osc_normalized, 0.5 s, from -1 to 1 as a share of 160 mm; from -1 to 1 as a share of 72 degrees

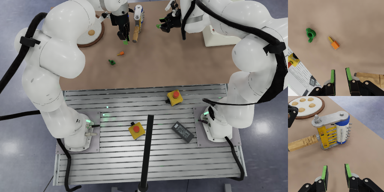R 512 -108 99, 37 70 -62, 88 -47 -1, 40. L 415 92 93, -42 -8 -91, 88 -31 -37, 28. Camera -219 21 1083, 29 -1 -96, -6 -100 -1

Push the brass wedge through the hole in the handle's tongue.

[0.000, 0.000, 0.000, 0.000, 0.000, 0.000, 0.09, -0.057, 0.011, -0.013, 0.192, -0.084, 0.154, 0.36]
